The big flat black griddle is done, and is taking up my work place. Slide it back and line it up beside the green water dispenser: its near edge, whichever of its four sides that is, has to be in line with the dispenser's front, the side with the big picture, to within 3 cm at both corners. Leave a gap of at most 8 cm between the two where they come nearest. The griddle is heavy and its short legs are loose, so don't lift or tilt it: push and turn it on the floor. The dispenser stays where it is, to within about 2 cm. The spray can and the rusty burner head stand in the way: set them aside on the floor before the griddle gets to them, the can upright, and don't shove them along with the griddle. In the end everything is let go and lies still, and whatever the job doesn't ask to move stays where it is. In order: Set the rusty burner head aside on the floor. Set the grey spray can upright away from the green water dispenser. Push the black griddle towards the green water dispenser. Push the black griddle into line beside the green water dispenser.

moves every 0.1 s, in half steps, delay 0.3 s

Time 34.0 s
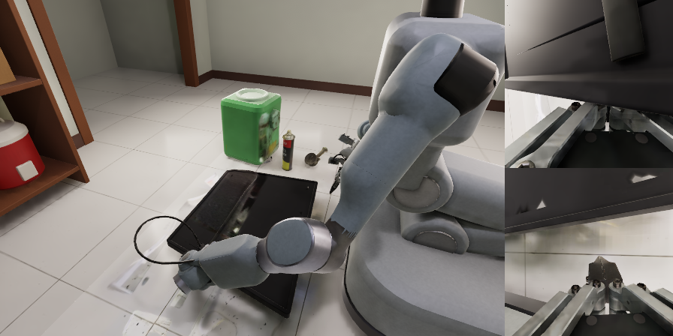C534 R584686475456587478530537588000e683559506 L443710406472573562565562456000e529598331

L501498509
L501488485
L501480462
L509458446502494494500
L517438442503486491500
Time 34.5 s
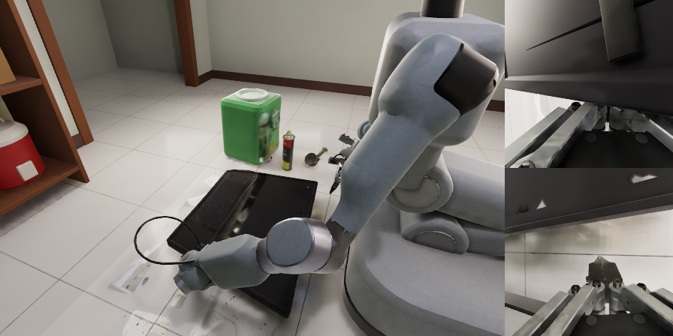C534 R584686475456587478530537588000e683559506 L444710405472573562565562456000e530597328

L532410467506478485500
L545394489508472479500
L559396501512470479500
L570412496512468479500
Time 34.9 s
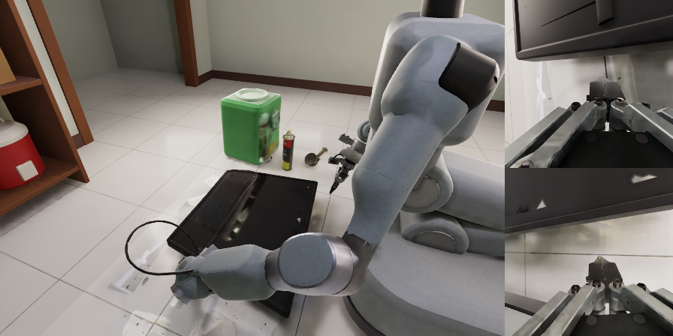C534 R584686475456587478530537588000e683559506 L447700391471575559575556465000e536592313

L592448487509466476500
L603470487509464476500
L611488482510462474500
L615492479512460474500
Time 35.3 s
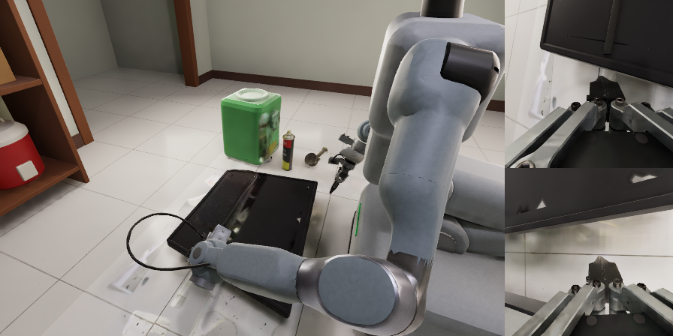C534 R584686475456587478530537588000e683559506 L460683388469576557589544490000e548584297

L613494476512460474500
L615496477510460474500
L612496475509460476500
L613494476511460476500
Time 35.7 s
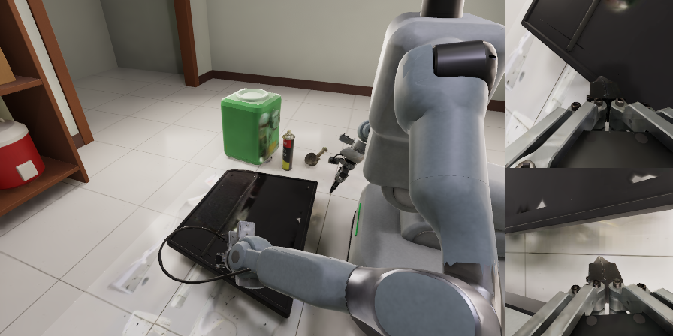C534 R584686475456587478530537588000e683559506 L483682384467578554595525521000e562577287

R497504514507498505500 L614496474512458474500
R495508526514498509500 L614496474512458474500
R496512533517498511500 L610496473511458476500e613476499
R499514532519498511500 L610496473511456476500e621474509
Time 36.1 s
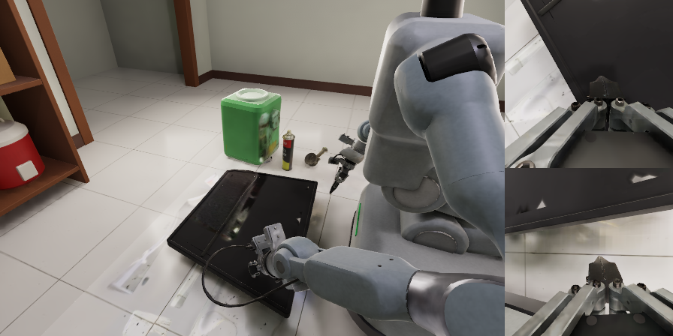C534 R583686476454587480529536589000e683559505 L505681378466580549586505551000e579571282

R498516533520498510500 L607500471511456476500
R501516532521500506500 L604502473510458478500
R494528534521500506500 L581538477509462482500
R491538531519500505500 L559570484508466484500
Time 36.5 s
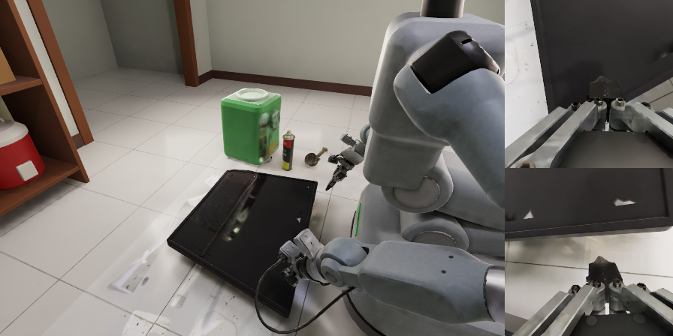C534 R581688483447584491524525594000e684561504 L528681373466582546566486574000e600567283

R494556523514500503500 L526592486505476487500
R493564512506500500500 L505594493503486493500
R495562507 L491580497501490496500
R494554504 L497568497500492496500
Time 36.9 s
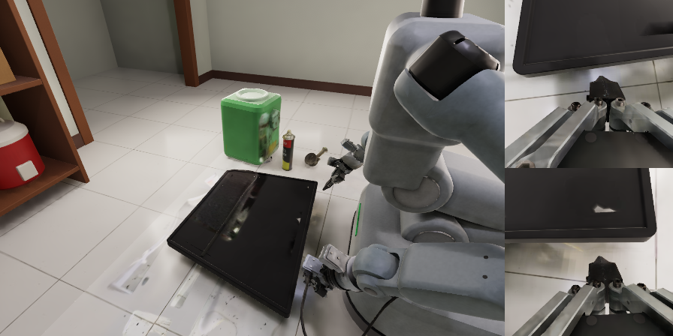C534 R579695490444583503523512597000e683566500 L541692370465583543544474586000e613568288

R498532499 L496538499
R501512498 L498514499
hold
hold
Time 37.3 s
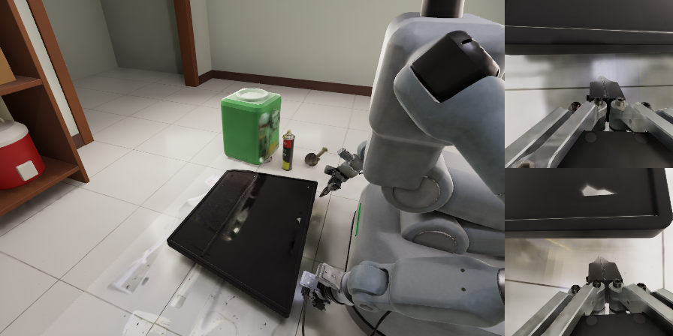C534 R579705491445583504523511597000e681574497 L540705370465584541539473588000e613577293

hold
hold
hold
R488510504 L485510505
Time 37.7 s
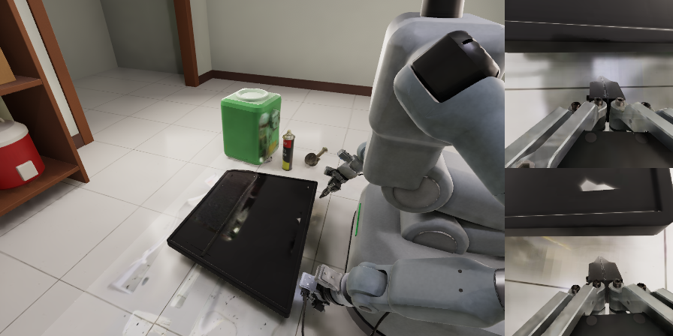C534 R578705491444583504523511597000e680576496 L539705370465584541539473588000e612579294

R473518509 L471520508
R467520513 L462520511
R467518513 L464518510
R475512510 L471508508
R480504508 L477502504
R490500503 L480496497
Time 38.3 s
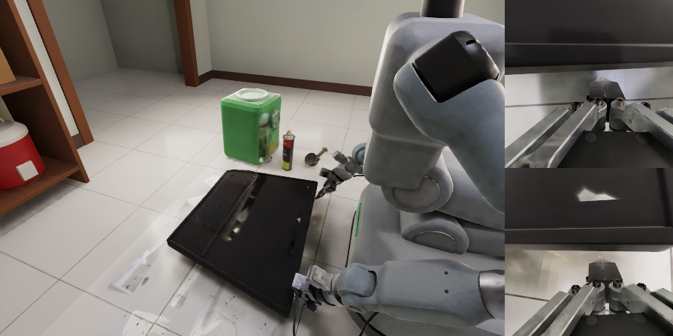C534 R572709492444583504523511597000e677579496 L533709372465584541539473588000e610582296

L475492493
L467488490
R500500500 L462486488
R500498500 L456482486500500506500
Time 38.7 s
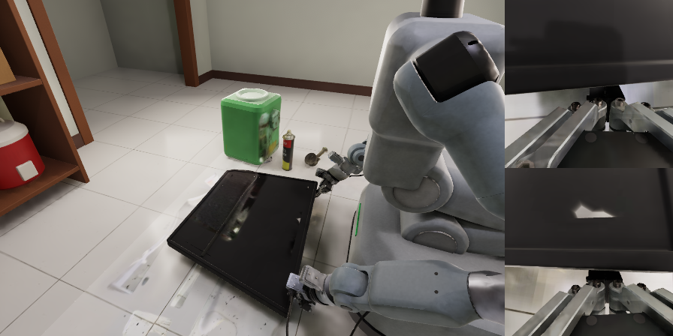C534 R570709494444583504523511597000e675582496 L532709372467585542539472588000e608584297

R497498501 L450480486502500507500
L445478488502498507500
L443478487501498509500
R497498501 L443476494501498509500
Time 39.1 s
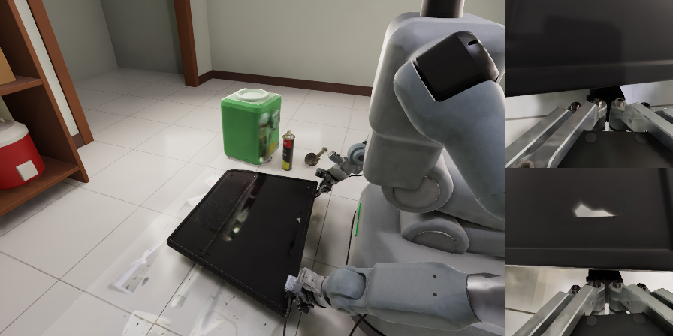C534 R570709493444583504523511597000e675582496 L531709370469585542539471587000e606584296

R496498500500502500500 L444478496501500509500
R494498498499504502500 L442480502500500511500
R493498497 L439480503500502511500
R493498497497504501500 L438478507500502511500
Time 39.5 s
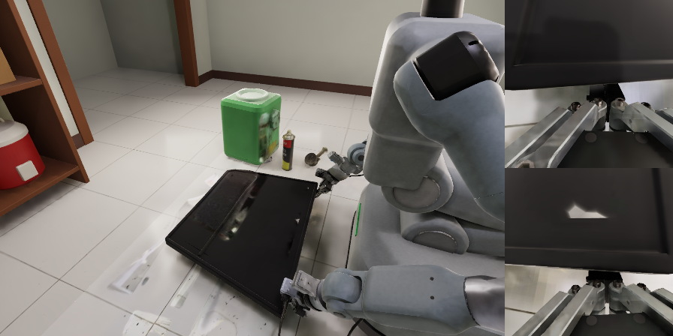C534 R570709493445583504523511597000e675582496 L527709367468585541540472588000e604584295

R493496497497506501500 L436478510500502511500
R489496496497506501500 L434478512502504511500
R488496493497506501500 L429478514502506511500
R487496495497508501500 L425478517502506511500
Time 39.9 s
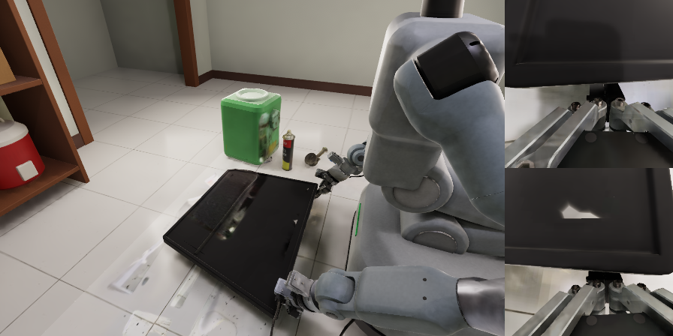C534 R569709492445583504526513596000e675583494 L522709367468586540542475587000e601585294

R485496494495508502500 L425476519501506513500
R483496494495508502500 L421476522501506513500
R483496494497508501500 L419476523501508513500
R481494493497510503500 L416474526501508515500
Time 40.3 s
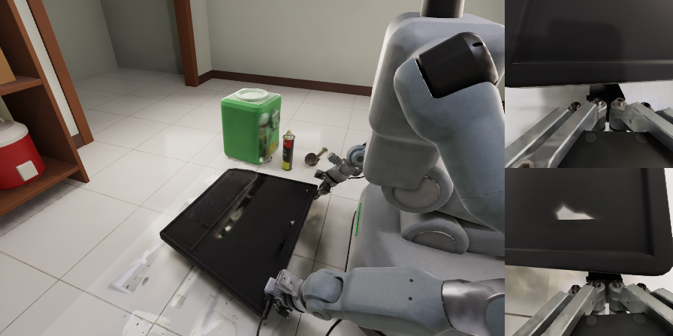C534 R568709490445583503531516594000e676584492 L514709367467585540546477586000e596587295

R479494492495510502500 L415474528499508515500
R481494495495510502500 L416474531499508515500
R480494497497510503500 L414472530501508515500
R478494496497510503500 L415472533501510515500
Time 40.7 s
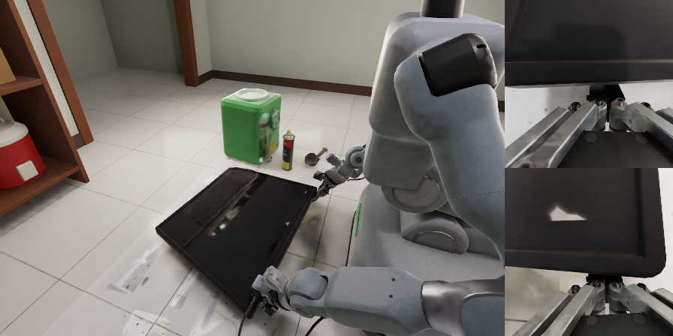C534 R566710487445584504536520591000e675586489 L504709368465585539552482584000e589590296

R477494494495510502500 L417474533501510515500
R478492496497510503500 L419472534501510513500
R478492496497510503500 L420472536500510513500
R476492495497510503500 L420472538499510515500
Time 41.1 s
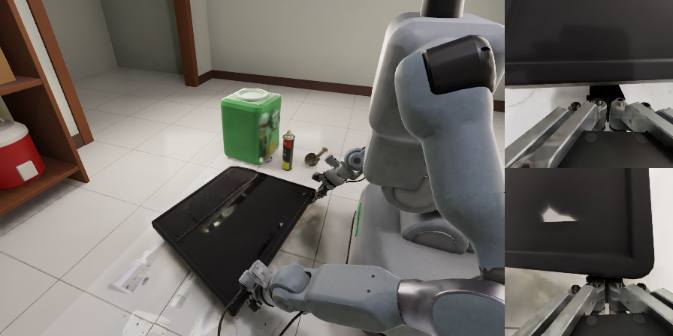C534 R564710484445584504542524588000e675588486 L493709370463585539558489581000e582593298

R475492497497510503500 L421472539501510515500
R475492497497510503500 L423472540501510515500
R475492499497510503500 L425474540499510515500
R474490501496510505500 L421472545502506511500
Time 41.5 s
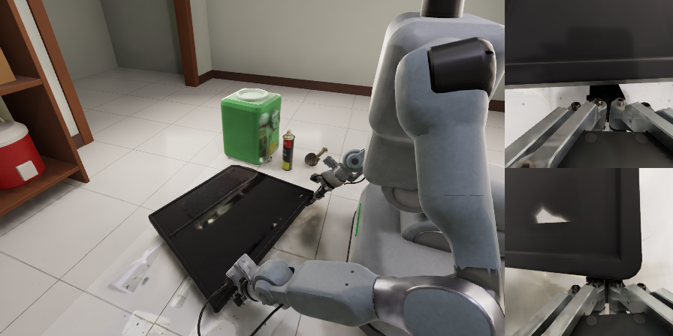C534 R562710482445584504548527584000e674591482 L483709373462584538564495577000e574596301

R473490503496510505500 L426472549505502510500
R471490508497510503500 L429472548505500508500
R469490510499510504500 L431472549506498507500
R461486520499508504500 L428474550508496507500
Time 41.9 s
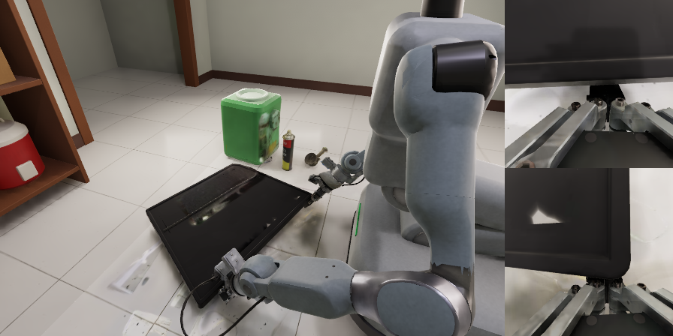C534 R559710479445583504552530580000e674593479 L473709376460584537567500574000e568599304

R455484528499508504500 L429474553507496509500
R450482543502508505500e478520492 L435476555507496509500e460512532
R444482552504508506500e474522495 L437476554506496507500e460510532
R442482557504506506500 L441476555506498507500
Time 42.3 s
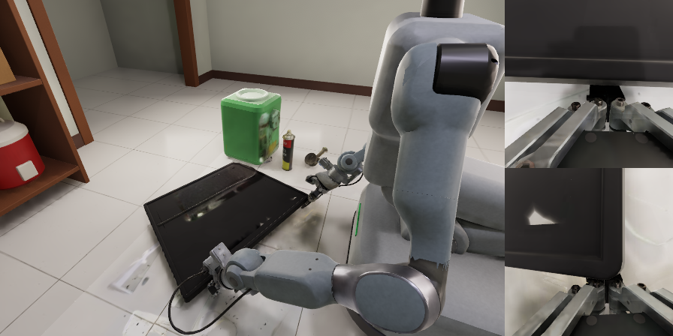C534 R555709479446584504556533576000e671596477 L463709382458583536565500576000e561602311

R441480561506504507500 L441476555506498507500
R444482560509504505500 L444476554505498508500
R446482559507504505500 L444476552504498508500
R449482556506504507500 L448474549504500508500
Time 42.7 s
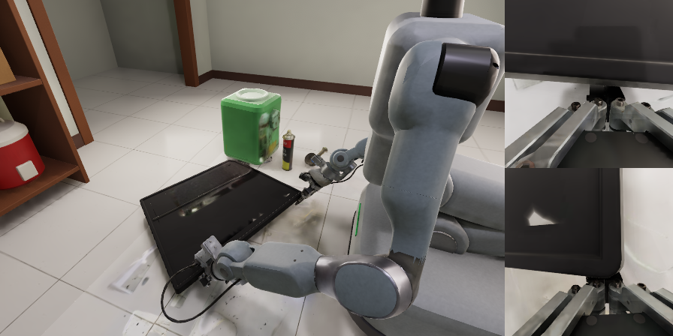C534 R548709485446584506558533575000e666599477 L455709390456582536564500577000e556605318

R450482554506504507500 L448472549505500508500
R457484548507502505500 L452474544505500508500
R459484547507504505500 L454472543504500508500
R463484542507504505500 L457472540504500508500
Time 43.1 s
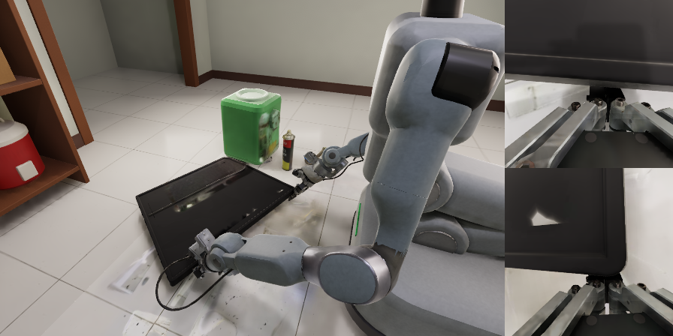C534 R541709492445583508559531575000e662602479 L449709396455582535563501578000e551607324

R466484541504502506500 L460472538504500508500
R474486529504502506500 L467474531506500507500e478494507
R483488522505504504500 L475476523506500507500e483492500
R491492514505504504500 L482480515504502506500
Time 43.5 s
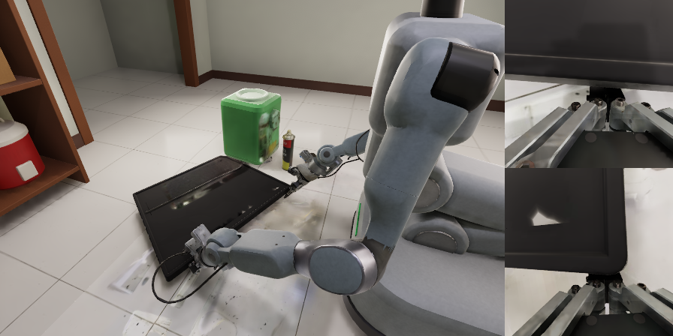C534 R537709496445583509559530575000e659603480 L446710399454582535563503578000e548607328

R493494506e501496509 L484482509504502506500
R497496503e503496510 L486484508504500506500
R501498498 L488486504502500505500
R504502495 L491488501
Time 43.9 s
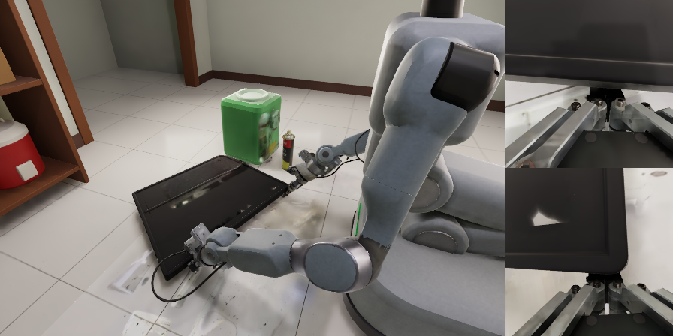C534 R536709497444582511560530574000e658604480 L445710400453581536563502578000e547607328

R505504491 L494492498
R505504491 L494492498
R505504493 L493492497
R503502497 L493492497
